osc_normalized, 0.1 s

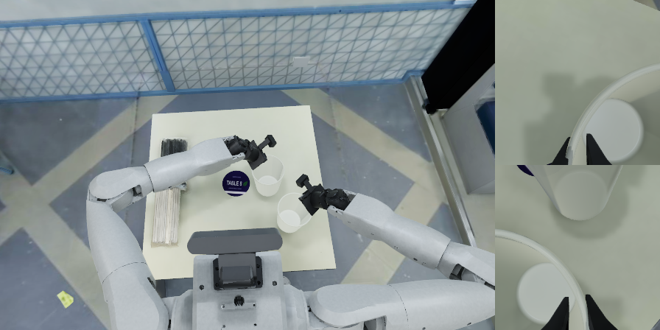R 409 -240 195, 36 41 -84, 68 -73 -6, 12. L 587 -104 181, 15 -52 -84, -92 -39 7, 10. Camera 29 -25 1386, 41 -1 -91, -5 -100 -1

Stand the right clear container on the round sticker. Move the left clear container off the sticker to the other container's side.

[0.000, 0.000, 0.000, 0.000, 0.000, 0.000, 1.00, -0.004, -0.011, -0.005, -0.001, -0.002, -0.004, 1.00]
